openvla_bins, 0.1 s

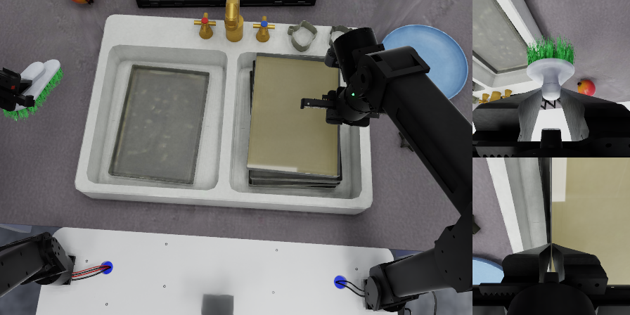R 200 -77 780, -1 14 99, -100 -9 1, 2. L -358 -126 668, 24 -22 95, -91 -38 14, 23. Camera 816, 1 -31 -95

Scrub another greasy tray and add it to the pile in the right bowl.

129 128 129 128 129 126 0 128 128 128 128 128 128 0
